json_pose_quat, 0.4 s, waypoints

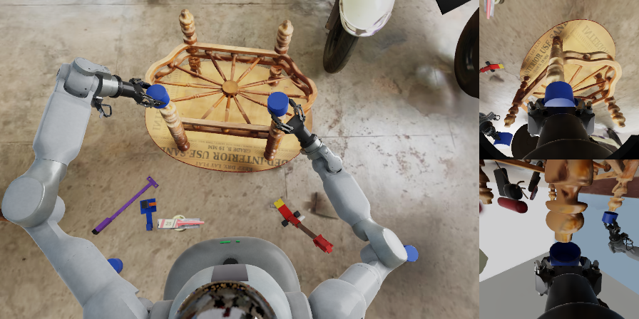R 650 -165 541, 64 66 40, -69 72 -7, 74. L 699 264 506, 29 -55 -78, 84 53 -6, 75. Camera 149 -5 1426, 31 -3 -95, -1 -100 2
{"right": {"position": [0.650, -0.165, 0.541], "rotation": [0.782, -0.232, 0.497, 0.295], "gripper": 0.074}, "left": {"position": [0.699, 0.264, 0.506], "rotation": [0.275, 0.448, 0.831, -0.183], "gripper": 0.075}}

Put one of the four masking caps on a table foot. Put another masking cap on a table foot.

{"right": {"position": [0.642, -0.188, 0.522], "rotation": [0.788, -0.197, 0.477, 0.334], "gripper": 0.063}, "left": {"position": [0.696, 0.245, 0.511], "rotation": [0.266, 0.466, 0.825, -0.177], "gripper": 0.063}}
